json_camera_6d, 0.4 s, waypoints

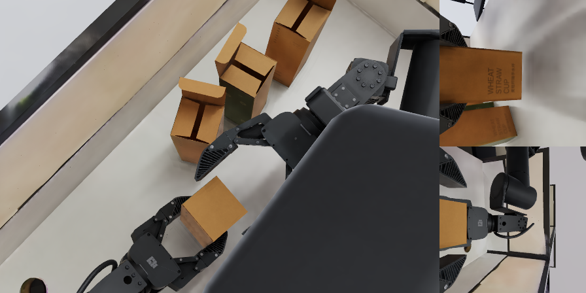R -7 78 595, -74 67 10, -65 -74 14, 90. L -20 117 733, 62 -42 66, -65 -74 15, 66. Camera 856, 0 -19 -98
{"right": {"position": [-0.007, 0.078, 0.595], "rotation": [-0.171, -0.036, -0.985, -0.654, -0.744, 0.140], "gripper": 0.090}, "left": {"position": [-0.020, 0.117, 0.733], "rotation": [-0.429, 0.523, 0.737, -0.654, -0.742, 0.145], "gripper": 0.066}}

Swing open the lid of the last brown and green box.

{"right": {"position": [-0.017, 0.091, 0.602], "rotation": [-0.170, -0.030, -0.985, -0.654, -0.744, 0.136], "gripper": 0.079}, "left": {"position": [-0.019, 0.116, 0.733], "rotation": [-0.431, 0.523, 0.736, -0.653, -0.743, 0.145], "gripper": 0.055}}
